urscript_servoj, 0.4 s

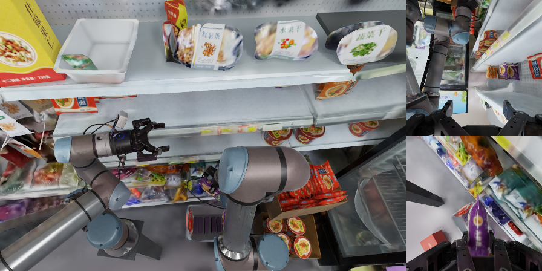R joints 98 -67 149 -176 -82 127, 311 -90 876, 4 14 -99, 88 -47 -3, 38. L joints 57 -129 144 -185 -125 7, 280 101 1416, 36 -92 -14, 93 37 0, 87. Camera -89 -44 2042, 52 4 -85, 11 -99 3
servoj([1.7092, -1.1645, 2.6014, -3.0758, -1.4319, 2.2196]) # right
rq_move(144) # right
servoj([0.9971, -2.2455, 2.5173, -3.2370, -2.1778, 0.1166]) # left
rq_move(2) # left

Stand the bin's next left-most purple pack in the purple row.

servoj([1.2868, -1.8017, 2.5082, -2.2022, -1.1208, 1.4470]) # right
rq_move(255) # right
rq_move(0) # left
